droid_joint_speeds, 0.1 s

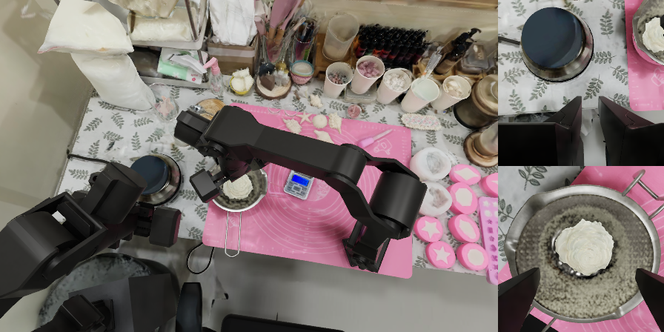R joints 47 104 82 -68 0 28, 223 -63 88, -1 0 -100, 34 -94 0, 80. L joints -52 69 66 -68 -10 -25, 176 129 177, 34 -15 -93, -42 -91 0, 14. Camera 29 -50 742, 31 -7 -95, -24 -97 -1

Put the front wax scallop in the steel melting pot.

[-0.74, -0.31, -0.40, 0.04, -0.02, 0.32, 0.07, 0.00, 0.00, 0.00, 0.00, 0.00, 0.00, 0.84]
